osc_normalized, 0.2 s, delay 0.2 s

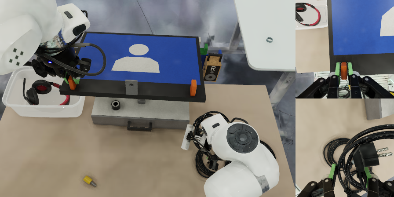R 420 -265 149, 34 -1 -94, 91 -27 33, 51. L 468 160 464, 21 -1 -98, -4 -100 0, 13. Camera 24 -54 1009, 58 2 -82, 3 -100 0

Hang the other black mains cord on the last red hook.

[0.011, 0.171, 0.014, -0.006, -0.093, -0.007, 0.74, 0.000, 0.000, 0.000, 0.000, 0.000, 0.000, 0.99]
